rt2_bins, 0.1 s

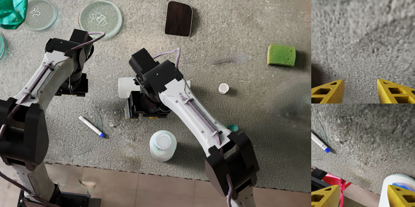R 278 47 107, -22 28 -93, 19 -93 -33, 51. L 332 283 63, -13 27 -95, 15 -94 -29, 36. Camera 53 -19 1049, 27 3 -96, 12 -99 0

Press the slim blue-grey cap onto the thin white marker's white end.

0 127 140 127 127 118 142 138 134 132 128 130 121 156 154
